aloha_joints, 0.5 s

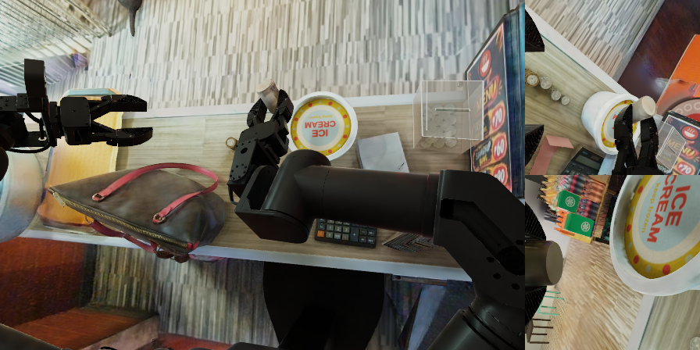R joints -106 -31 105 -116 56 -10 74, 549 -15 202, 83 5 -56, -20 96 -22, 41. L joints -137 64 -125 -92 83 44 -55, 500 241 284, 19 -71 -68, -85 -46 25, 68. Camera 306 -204 844, 12 30 -95, 3 -95 -30
[-2.394, 1.118, -2.180, -1.612, 1.441, 0.775, -0.959, 0.64, -1.856, -0.549, 1.840, -2.026, 0.973, -0.168, 1.292, 0.39]

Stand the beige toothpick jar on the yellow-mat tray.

[-2.336, 1.079, -2.156, -1.646, 1.514, 0.733, -0.859, 0.65, -1.799, -0.330, 1.963, -2.026, 1.462, -0.108, 1.196, 0.32]
